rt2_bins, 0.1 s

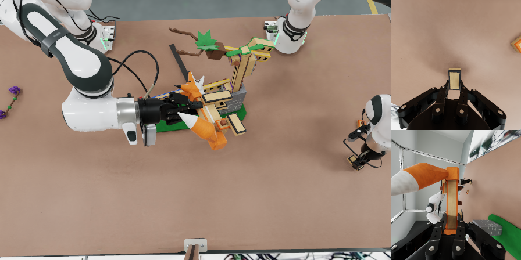R 566 29 414, -15 96 -25, 20 -21 -96, 31. L 677 719 41, 25 13 -96, -50 86 -2, 31. Camera 867 30 1046, -34 -1 -94, 2 100 -2

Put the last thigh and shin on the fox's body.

0 128 128 128 128 128 128 254 122 131 129 128 129 134 255
